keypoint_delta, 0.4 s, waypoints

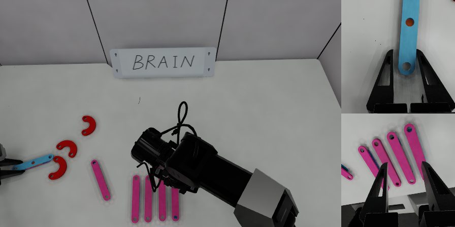R -4 729 212, -12 96 24, 91 21 -36, 40. L -479 836 275, 61 73 31, 43 2 -90, 25. Camera 847, -1 87 48, 100 1 0

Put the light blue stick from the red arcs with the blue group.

R564494551479498483468505448 L506488504494500512510501481
